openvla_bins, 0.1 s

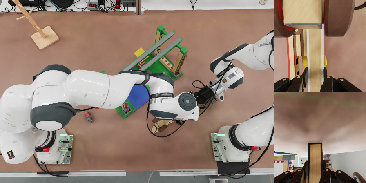R 306 98 1011, -76 62 19, 55 78 -32, 32. L 200 142 930, 6 32 95, 55 78 -30, 32. Camera 1036, -1 -35 -94

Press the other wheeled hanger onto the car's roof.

127 128 128 127 127 128 0 129 128 128 128 128 128 0
